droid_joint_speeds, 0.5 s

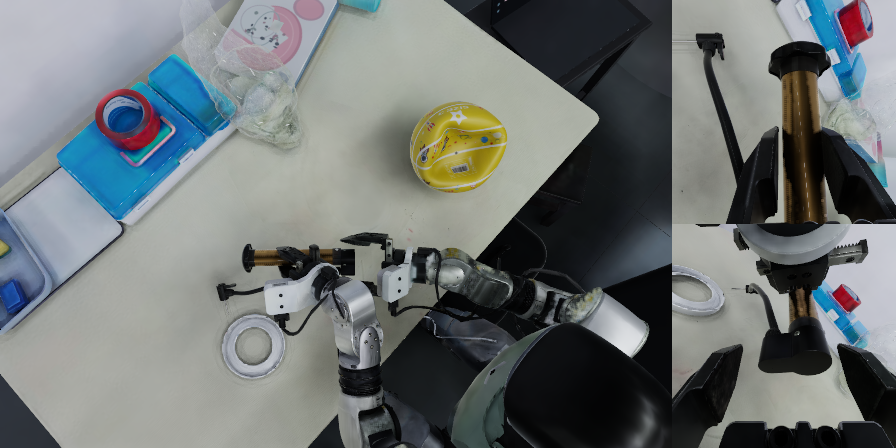R joints -12 -15 22 -23 -26 20 24, 315 -12 140, 79 58 -22, 58 -56 59, 74. L joints -42 11 -29 0 -80 -11 71, 399 61 152, 83 6 -56, 51 -51 69, 26. Camera 189 139 977, 21 -21 -95, -72 -70 -1

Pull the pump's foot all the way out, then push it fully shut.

[0.59, -0.30, -0.30, -0.35, 0.21, -0.34, 0.02, 0.02, 0.03, 0.30, 0.06, -0.14, -0.24, 0.31, 0.11, 0.99]
